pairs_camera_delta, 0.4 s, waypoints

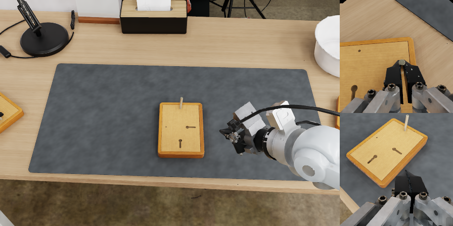R 127 45 897, -48 -8 88, 78 -50 38, 0. L -463 4 1006, 41 -7 91, 80 51 -32, 6. Camera 841, 0 -61 -79

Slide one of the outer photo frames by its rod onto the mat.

R: position x=+0 y=+0 z=+0 | L: position x=+20 y=+0 z=-7 rotation rx=+0.4 ry=+0.9 rz=+0.6 grip=-6
